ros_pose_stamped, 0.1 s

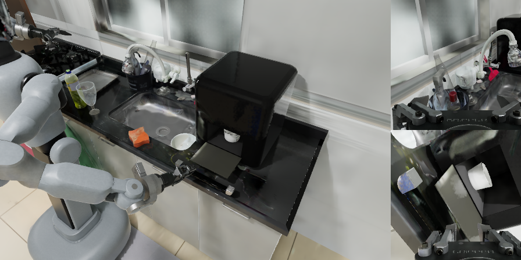R 179 -727 214, 91 -26 -33, 19 -46 87, 32. L 399 223 461, 59 -76 -27, -80 -59 -8, 102. Camera -348 -1084 989, 62 41 -67, 54 -84 -1
right_pose: {position: {x: 0.1792, y: -0.7271, z: 0.2144}, orientation: {x: 0.735, y: 0.352, z: 0.435, w: 0.383}}
right_gripper: {position: 0.0319}
left_pose: {position: {x: 0.3989, y: 0.2229, z: 0.4607}, orientation: {x: 0.699, y: -0.380, z: 0.555, w: 0.242}}
left_gripper: {position: 0.1016}

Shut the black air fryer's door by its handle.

right_pose: {position: {x: 0.1687, y: -0.7196, z: 0.2021}, orientation: {x: 0.707, y: 0.391, z: 0.403, w: 0.430}}
right_gripper: {position: 0.0321}
left_pose: {position: {x: 0.3989, y: 0.2228, z: 0.4605}, orientation: {x: 0.699, y: -0.381, z: 0.555, w: 0.243}}
left_gripper: {position: 0.1018}
